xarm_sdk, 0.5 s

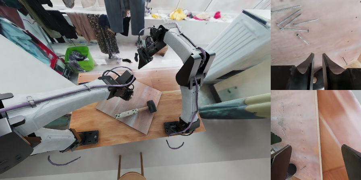R 429 -98 125, -7 71 -70, 68 -48 -55, 87. L 229 -5 56, 23 -20 -95, 76 -57 30, 14. Camera 60 5 565, 38 -8 -92, -10 -99 5
right.set_servo_cartesian([429.1, -98.3, 125.0, -142.0, -26.5, 35.7])
right.set_gripper_position(850)
left.set_servo_cartesian([228.8, -5.4, 56.4, 162.3, 0.8, 52.6])
left.set_gripper_position(135)

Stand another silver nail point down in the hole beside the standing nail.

right.set_servo_cartesian([429.1, -98.2, 125.1, -142.0, -26.5, 35.7])
left.set_servo_cartesian([223.4, 7.7, 47.9, 177.6, 8.6, 71.0])
left.set_gripper_position(137)
